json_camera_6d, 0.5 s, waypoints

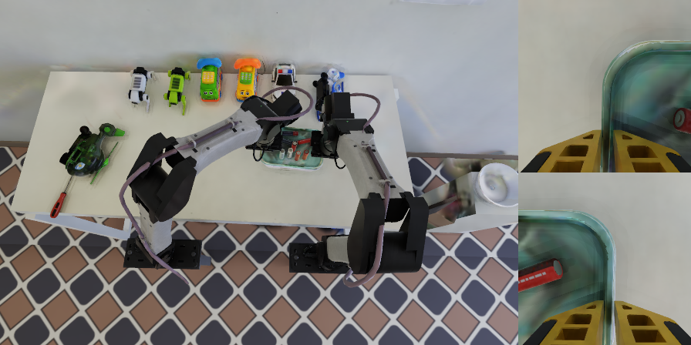R 186 -68 839, 2 6 100, 100 9 -2, 6. L 10 -89 849, -1 6 100, 100 9 1, 6. Camera 855, 0 -32 -95
{"right": {"position": [0.186, -0.068, 0.839], "rotation": [0.087, -0.995, 0.053, 0.996, 0.086, -0.023], "gripper": 0.006}, "left": {"position": [0.010, -0.089, 0.849], "rotation": [0.091, -0.994, 0.060, 0.996, 0.092, 0.006], "gripper": 0.006}}

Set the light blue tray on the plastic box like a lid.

{"right": {"position": [0.186, -0.065, 0.847], "rotation": [0.093, -0.992, 0.083, 0.995, 0.091, -0.026], "gripper": 0.000}, "left": {"position": [0.011, -0.083, 0.854], "rotation": [0.096, -0.993, 0.076, 0.995, 0.094, -0.020], "gripper": 0.000}}
